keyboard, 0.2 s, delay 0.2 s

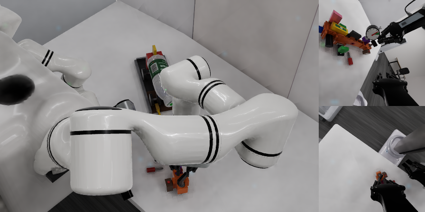R 58 909 586, 1 100 1, -99 1 12, 19. L -78 944 542, 42 46 -78, -12 -83 -55, 18. Camera 1012, 0 75 66, 100 0 0

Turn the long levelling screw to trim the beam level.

R> f10 x1 L> x1
